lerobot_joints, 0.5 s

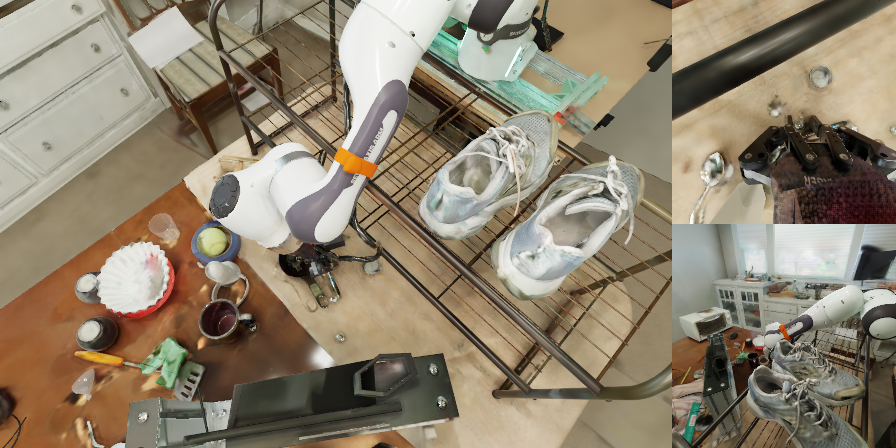R joints 11 71 -10 -61 26 107 22, 640 115 20, -39 23 -89, 50 86 1, 38. Camera 833 361 790, -30 -35 -89, -75 66 -1
{"j1.pos": 10.7, "j2.pos": 70.6, "j3.pos": -10.3, "j4.pos": -61.1, "j5.pos": 25.8, "j6.pos": 106.8, "j7.pos": 22.0, "grip.pos": 43}

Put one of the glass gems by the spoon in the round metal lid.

{"j1.pos": 11.1, "j2.pos": 70.1, "j3.pos": -10.7, "j4.pos": -61.9, "j5.pos": 26.2, "j6.pos": 107.1, "j7.pos": 22.1, "grip.pos": 43}
